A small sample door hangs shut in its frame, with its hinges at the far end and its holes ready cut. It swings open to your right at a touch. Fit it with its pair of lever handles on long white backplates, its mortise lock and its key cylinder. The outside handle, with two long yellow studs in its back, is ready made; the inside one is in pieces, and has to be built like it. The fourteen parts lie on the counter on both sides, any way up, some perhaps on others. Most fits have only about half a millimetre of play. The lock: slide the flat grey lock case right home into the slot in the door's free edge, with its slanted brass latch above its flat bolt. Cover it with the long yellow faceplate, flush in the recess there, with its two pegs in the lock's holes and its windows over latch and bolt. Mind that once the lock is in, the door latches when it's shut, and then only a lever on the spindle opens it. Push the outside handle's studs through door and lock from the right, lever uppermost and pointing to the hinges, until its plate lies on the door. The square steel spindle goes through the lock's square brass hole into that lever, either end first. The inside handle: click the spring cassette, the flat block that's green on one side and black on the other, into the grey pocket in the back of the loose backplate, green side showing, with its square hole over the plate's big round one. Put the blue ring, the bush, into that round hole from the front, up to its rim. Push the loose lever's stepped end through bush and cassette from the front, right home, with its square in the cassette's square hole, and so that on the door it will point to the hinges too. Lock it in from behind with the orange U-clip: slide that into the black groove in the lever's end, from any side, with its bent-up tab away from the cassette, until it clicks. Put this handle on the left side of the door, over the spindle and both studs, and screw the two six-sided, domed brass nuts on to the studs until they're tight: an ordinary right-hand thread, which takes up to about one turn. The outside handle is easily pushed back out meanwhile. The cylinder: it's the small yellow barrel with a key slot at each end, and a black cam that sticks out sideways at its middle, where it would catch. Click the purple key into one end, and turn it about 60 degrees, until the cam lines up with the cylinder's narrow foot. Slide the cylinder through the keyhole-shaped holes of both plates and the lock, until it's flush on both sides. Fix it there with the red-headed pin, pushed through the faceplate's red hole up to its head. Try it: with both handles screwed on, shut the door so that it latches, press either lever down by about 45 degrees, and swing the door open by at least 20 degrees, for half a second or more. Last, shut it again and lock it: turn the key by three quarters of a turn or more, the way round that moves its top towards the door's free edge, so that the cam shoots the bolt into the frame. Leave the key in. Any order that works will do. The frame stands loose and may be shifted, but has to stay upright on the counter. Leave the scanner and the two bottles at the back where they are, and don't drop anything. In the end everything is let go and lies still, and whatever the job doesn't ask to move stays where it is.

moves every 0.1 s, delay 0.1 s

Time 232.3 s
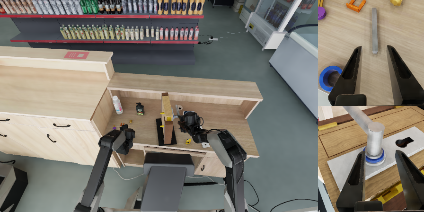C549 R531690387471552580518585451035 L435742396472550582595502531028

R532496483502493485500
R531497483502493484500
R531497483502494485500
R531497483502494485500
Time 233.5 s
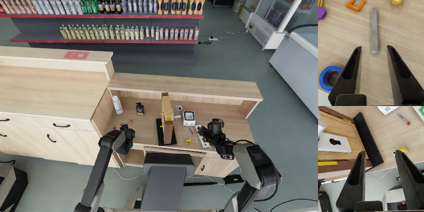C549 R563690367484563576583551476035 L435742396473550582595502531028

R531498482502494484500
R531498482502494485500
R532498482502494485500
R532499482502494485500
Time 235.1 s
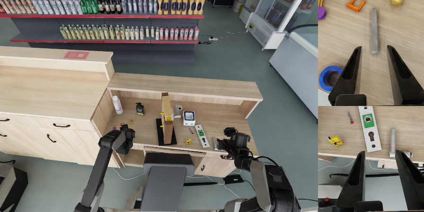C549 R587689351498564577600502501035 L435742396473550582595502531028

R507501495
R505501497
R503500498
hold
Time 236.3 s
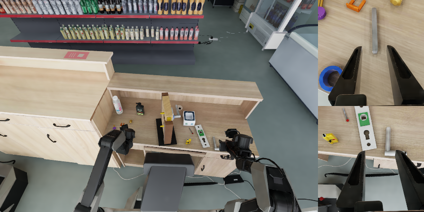C549 R589689350499563577600501501035 L435742397473550582595502531028

L497512506
L497510505
L497509505
L497509505
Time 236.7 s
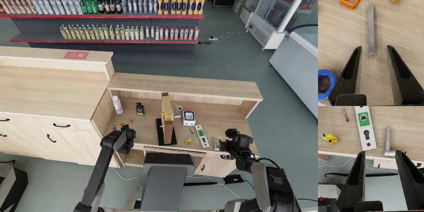C549 R589689350499563577600501501035 L436747399473550582595501531028

L498507504
L498506503
L497507503
L497508503
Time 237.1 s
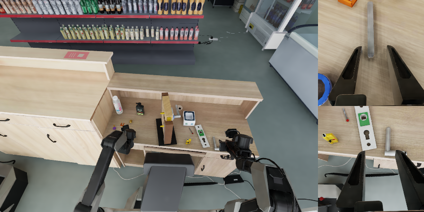C549 R589689350499563577600501501035 L435749401473550582595501531028

L497506502
L498505500
L498505499
L498505498499501500479
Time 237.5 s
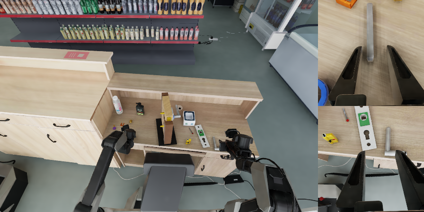C549 R589689350499563577600501501035 L435749402473549583595500531028

L498505498499501500479
L498504498499500500490
L500504498
L500504498
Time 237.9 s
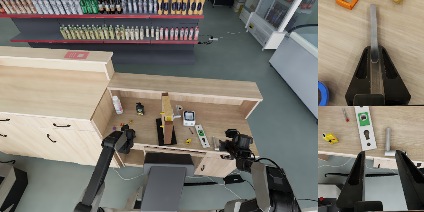C549 R589689350499563577600501501035 L435749402474549583595500530008

L500504498
L500503498499500500493
L499503498499500500493
L499503498499500500493
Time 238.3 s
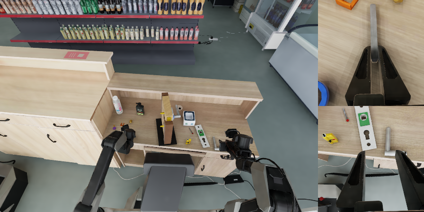C549 R589689350499563577600501501035 L435749402473549583595500530008

L500503498
L500503498
L500503498
L500503498
L500503498
L500503498
L500503498
L500503498
L500503498
L500503498
R487502509500495503500 L501491498
R474504517500490507500 L502479497
R475506518499490508500 L502475498
R474509518499490508492 L508469506503506503493
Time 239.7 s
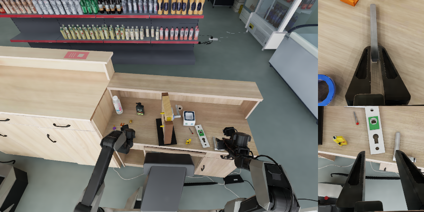C549 R582690355485562577599509513034 L434747399474553581596504529008

R470509520499489509492 L513465511504511505493
R475509516499491507500 L512469511505509503493
R475510517499491507495 L514473510505509503493
R470510519499489509500 L516477509505512505493
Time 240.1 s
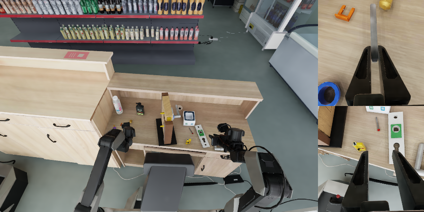C549 R573691361470559575595517524026 L438741401481551584598510517008

R476509516499491508500 L514479509505510504493
R475511516498490508500 L513478509505510504493
R471510519499488509500 L515477509506512505493
R476509517499491507500 L513477509506509504493
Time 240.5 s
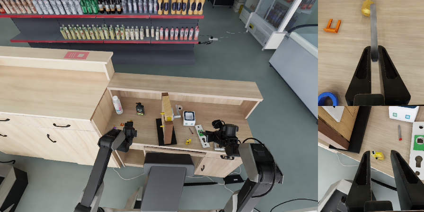C549 R563692368452553570588528539024 L444738402492549587598518500008

R475511516498491507492 L513477508506509504493
R470510518499489509492 L515476508507512506493
R475510516499491507500 L512477508507509504493
R475512515498491507495 L513477507506509504493
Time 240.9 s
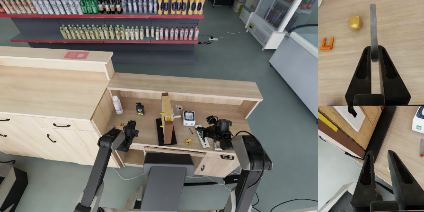C549 R553695375437546562577538551015 L449735403502546589595526485008

R470510518499489509500 L515475507507511506493
R475510516499491507500 L513475506507509504493
R474513515498491506500 L513476506508509504493
R470511518499489508500 L514475505508511506493
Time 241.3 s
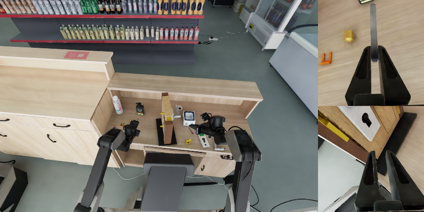C549 R545696381426539555567543560012 L453732403510543590590534474008

R474511515499490507500 L512477505507508504493
R474514515498490507495 L512475505508508505493
R470513517498489509495 L515473505510511507493
R475512514498491507500 L513475505509509504493
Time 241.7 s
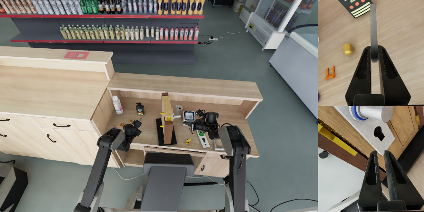C549 R535697388414529543552550570005 L458728403520539590581545463008

R474515514498490506496 L512475504509508504493
R470512517499489509500 L513474503510510506493
R474512515499491507500 L511475503509508504493
R486514506498495502500 L512474503509508505493
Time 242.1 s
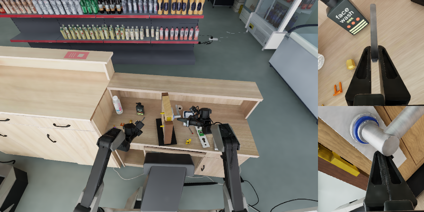C549 R525699395407519531536554576000 L462724403529534589571555456008

R495510501 L515472502511511508493
R497503500 L518469501513513508493
R498501500 L517469500514512507493
R498501499 L515470499514511507493
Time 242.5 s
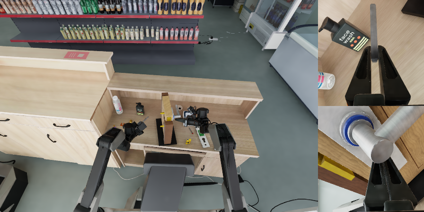C549 R525701395407520530536555576000 L468718402542527587555569452008

R498502499 L515470499514512508493
R498502499 L515469498514511508493
R498501499 L514469498515510507493
L515469497515511507493
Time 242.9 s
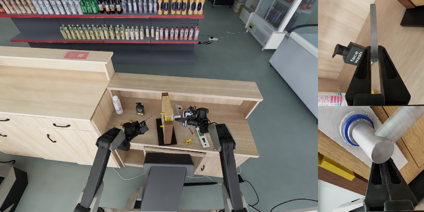C549 R524701395407520530536555575000 L473713400552521583539580455008

L514470496515511508493
L513469496516510507493
L514469495517510506493
L513471494517510507493
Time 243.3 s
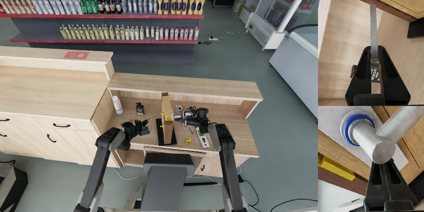C549 R524701395407520530535555576000 L478707397563514577522591465008

L513471493516509507493
L512470493517508506493
L512469492518509506493
L511472493516508506493
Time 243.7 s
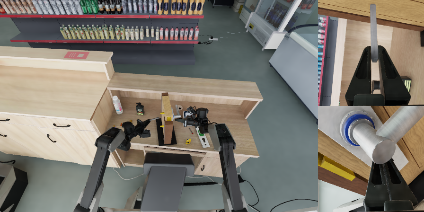C549 R524701395407520530535555576000 L483701393573507568506598483008

L509474495514506504493
L508475496513506503493
L505479498509503501493
L503480499508502500493
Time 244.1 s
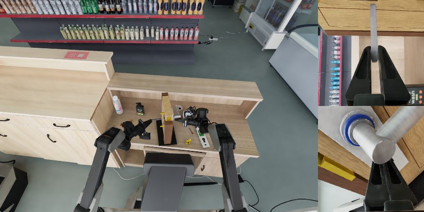C549 R524701395407520530535555576000 L485699391577505564500600491008

L505480498509503501493
L506480498509503501493
L507482500508502500493
L508484502506500500493
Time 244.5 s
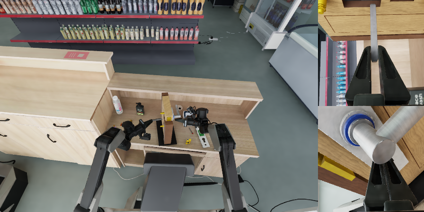C549 R524701395406520530535555576000 L487697390579503561497600498008

L507486502505500499493
L504486501504500499493
L501486502504500499493
L501485502504500499493
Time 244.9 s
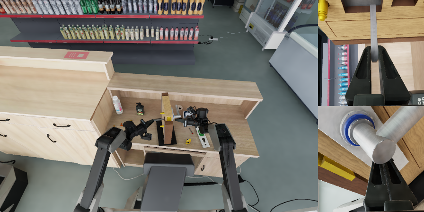C549 R524701395406520530535555576000 L488698390579504561497600498008

L500484502505500498493
L500484502505499498493
L500488501503499499493
L501493500
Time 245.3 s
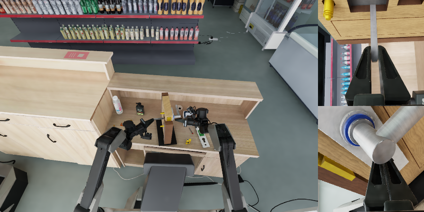C549 R524701395406520530535555576000 L488695391579501562498600501008

L501497500
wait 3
R497501500
R494501500
R494501499500501500500
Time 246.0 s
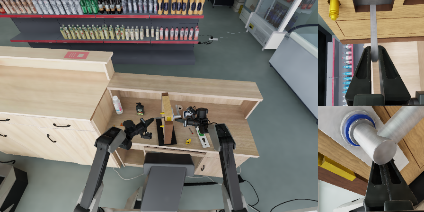C549 R523701395406520529535555576000 L489694391579501562498600501008

R494501499
R493501499
R494500499
R495500499
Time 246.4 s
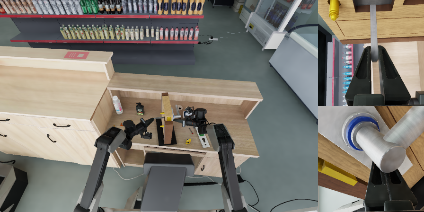C549 R521701394407520530536555575000 L489694391579501562498600501008

R496500499
R496500499
R496500499
R496500499
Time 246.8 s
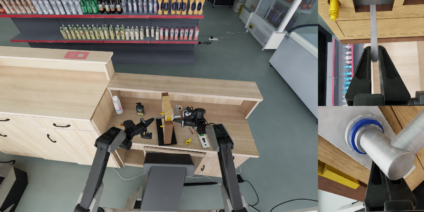C549 R520701395407520531536555575000 L489694391579501562498600501008

R495500498
R500500500
hold
hold
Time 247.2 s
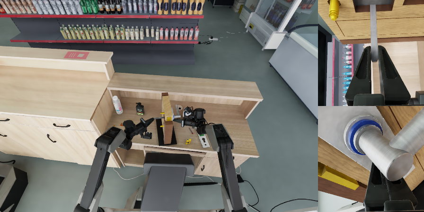C549 R520701395407520531537555575000 L489694391579501562498600501008

hold
R498500499
R497499498
R495499497500499500500
R494499496500498501500
R494499496
R494499496
R494499496
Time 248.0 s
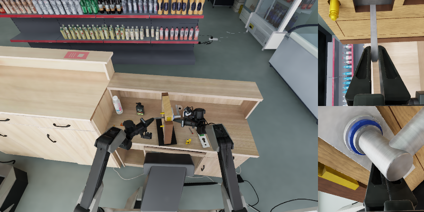C549 R520701395407520531537555575000 L489694391579501562498600501008

R494499496
R494499496
R494499496
R494499496
